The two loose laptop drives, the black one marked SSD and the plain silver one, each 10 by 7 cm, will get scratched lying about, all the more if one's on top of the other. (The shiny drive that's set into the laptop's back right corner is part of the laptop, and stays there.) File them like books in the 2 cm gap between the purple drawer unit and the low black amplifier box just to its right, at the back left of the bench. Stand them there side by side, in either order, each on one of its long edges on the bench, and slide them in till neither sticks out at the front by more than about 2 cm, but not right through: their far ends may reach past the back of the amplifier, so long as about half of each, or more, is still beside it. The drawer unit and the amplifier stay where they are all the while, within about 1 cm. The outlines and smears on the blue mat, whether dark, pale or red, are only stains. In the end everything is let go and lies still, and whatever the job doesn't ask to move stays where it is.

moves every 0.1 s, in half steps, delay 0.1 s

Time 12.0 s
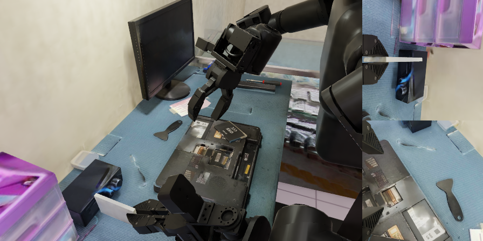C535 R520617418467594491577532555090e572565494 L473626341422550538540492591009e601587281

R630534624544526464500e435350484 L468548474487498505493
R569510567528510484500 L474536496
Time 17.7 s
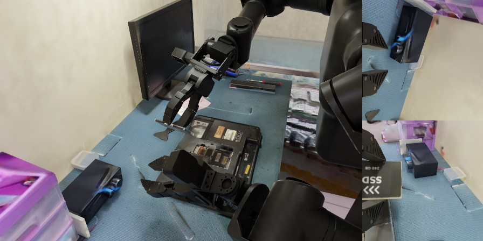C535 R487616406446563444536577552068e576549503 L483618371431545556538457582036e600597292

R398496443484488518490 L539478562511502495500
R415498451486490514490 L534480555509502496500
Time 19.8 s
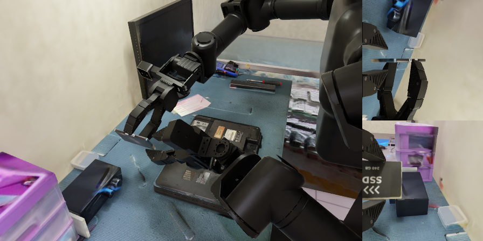C535 R467615394445549432522587545069e565556492 L480613389432544559536450579036e586604295

L485500506
L496502502
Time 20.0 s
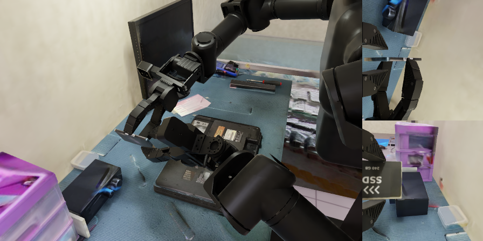C535 R467615394445549432522587545069e565556492 L478612389432544559536450579036e584605296

hold
hold
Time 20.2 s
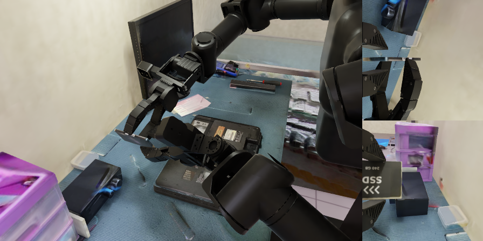C535 R467615394445549432522587545069e565556492 L478612389432544559536450579036e584605296

L500502500499500498464
L500502500499500498464
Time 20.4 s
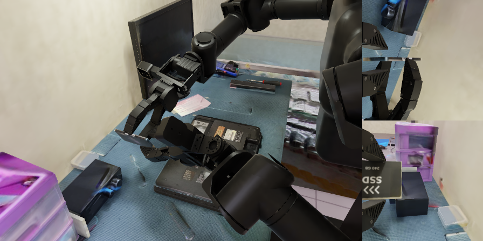C535 R467615394445549432522587545069e565556492 L479612390433545559536450579026e584605296

L499500498498500501475
L500500500500500500494
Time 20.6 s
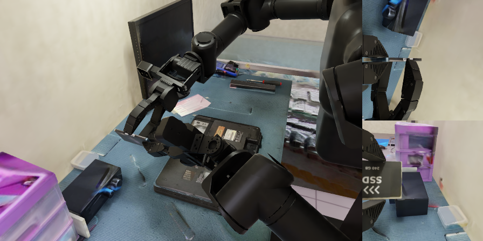C535 R467615394445549432522587545069e565556492 L478613389432545559536450579007e584605296

L500500500500500500494
L500500500500500500494
R500500500500500500523
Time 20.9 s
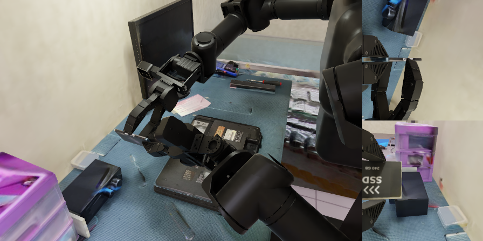C535 R467615394445549432522587544069e565556492 L478612389432545559536450579007e584605296

R500500500500500500523
R500500500500500500518
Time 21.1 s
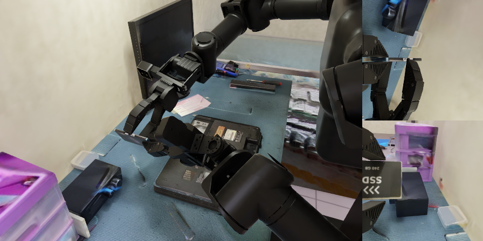C535 R467615394445549432522587545083e565556492 L478612389432545559536450579007e584605296

R500500500500500500508
hold
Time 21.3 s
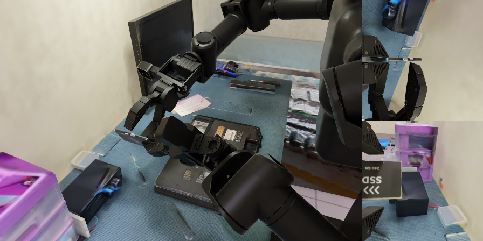C535 R467615394445549432522587545090e565556492 L478612389432545559536450579007e584605296

hold
hold
